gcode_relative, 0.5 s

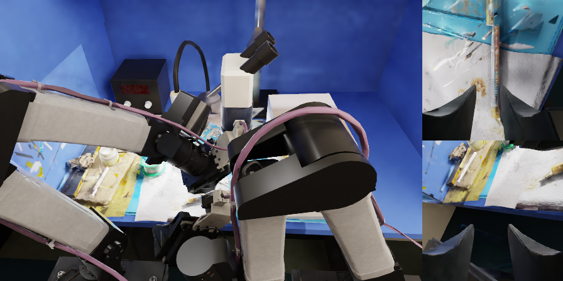R 92 132 44, 83 54 -11, 37 -68 -63, 40. L 214 54 46, 33 -51 -79, -94 -29 -20, 28. Camera -246 -7 557, 77 9 -63, 8 -100 -4

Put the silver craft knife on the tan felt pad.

T1 G91 G1 X0.0 Y0.0 Z0.0 A0.0 B0.0 C0.0 S40.2
T2 G91 G1 X-2.5 Y1.4 Z-26.3 A2.8 B4.1 C0.5 S27.7
